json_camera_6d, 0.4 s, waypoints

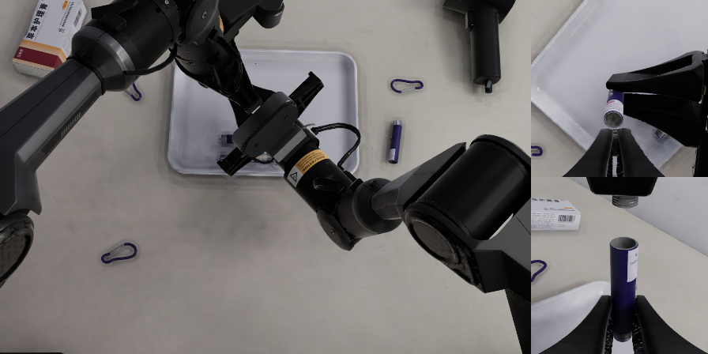R -38 -113 854, -63 -67 39, 72 -69 -3, 12. L -54 -127 776, 13 12 98, 64 75 -17, 3. Camera 856, 1 -33 -94
{"right": {"position": [-0.038, -0.113, 0.854], "rotation": [-0.290, -0.261, -0.921, 0.720, -0.694, -0.030], "gripper": 0.012}, "left": {"position": [-0.054, -0.127, 0.776], "rotation": [0.756, -0.654, -0.020, 0.642, 0.747, -0.172], "gripper": 0.003}}

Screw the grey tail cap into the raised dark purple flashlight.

{"right": {"position": [-0.038, -0.113, 0.854], "rotation": [-0.290, -0.262, -0.921, 0.721, -0.692, -0.030], "gripper": 0.000}, "left": {"position": [-0.054, -0.126, 0.779], "rotation": [0.637, -0.770, 0.019, 0.761, 0.625, -0.176], "gripper": 0.000}}
